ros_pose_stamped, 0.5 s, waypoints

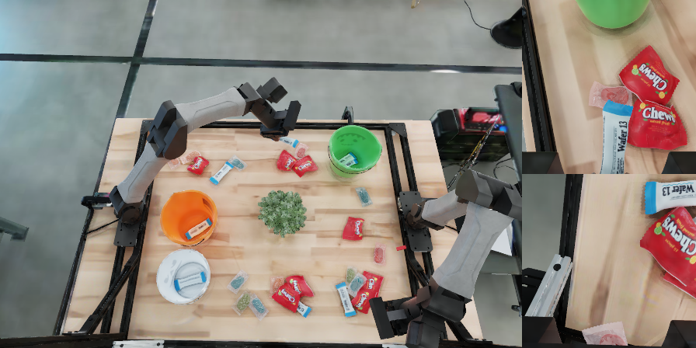R -288 -380 74, -14 6 -99, 98 17 -13, 30. L 285 -12 73, -8 -56 -83, -96 28 -9, 26. Camera -305 24 1045, 41 1 -91, 2 -100 -1
right_pose: {position: {x: -0.2876, y: -0.3797, z: 0.0736}, orientation: {x: -0.645, y: -0.760, z: 0.024, w: 0.071}}
right_gripper: {position: 0.0298}
left_pose: {position: {x: 0.2852, y: -0.0122, z: 0.0735}, orientation: {x: 0.562, y: -0.773, z: 0.211, w: 0.206}}
left_gripper: {position: 0.0265}

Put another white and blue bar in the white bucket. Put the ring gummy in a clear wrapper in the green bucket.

right_pose: {position: {x: -0.2839, y: -0.3719, z: 0.0900}, orientation: {x: -0.644, y: -0.759, z: 0.024, w: 0.090}}
right_gripper: {position: 0.0260}
left_pose: {position: {x: 0.2791, y: -0.0101, z: 0.0922}, orientation: {x: 0.562, y: -0.770, z: 0.221, w: 0.206}}
left_gripper: {position: 0.0216}
